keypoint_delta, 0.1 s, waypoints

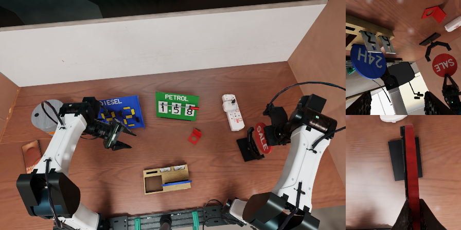R 348 657 234, 2 97 23, 99 -5 14, 7. L -175 679 229, 78 62 -10, 43 -40 81, 45. Camera 878, -2 89 45, 100 2 0

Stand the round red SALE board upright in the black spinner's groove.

R500504502505499500491500499 L499500499503498505500502497
